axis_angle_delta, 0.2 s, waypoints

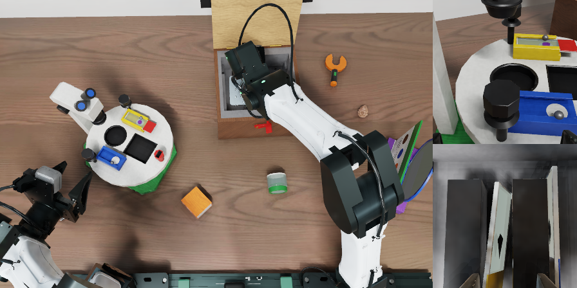R 467 -39 105, 54 4 -84, 5 -100 -2, 28. L 234 333 176, 89 -37 -26, -38 -93 1, 60. Camera 19 23 914, 35 2 -94, 0 -100 -2

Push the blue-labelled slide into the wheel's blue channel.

right position: -1.1 -0.8 -1.6; rotation: -0.59 0.81 0.00 2.9; gripper: 2.7
left position: 0.0 0.0 0.0; rotation: -0.42 0.90 -0.11 0.1; gripper: 6.0
